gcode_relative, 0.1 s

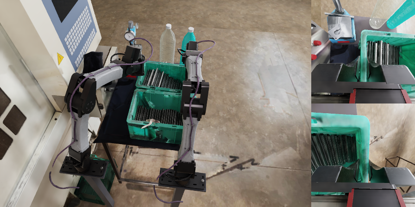R 484 -257 128, 43 -22 -88, -7 -98 21, 27. L 513 38 149, 79 -15 -59, -6 -98 18, 21. Camera -326 -149 956, 61 8 -79, 13 -99 0

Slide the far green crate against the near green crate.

T1 G91 G1 X2.1 Y0.8 Z-1.7 A0.2 B-0.4 C0.2 S0.0
T2 G91 G1 X-2.0 Y1.6 Z0.1 A-0.1 B-0.2 C0.3 S0.0
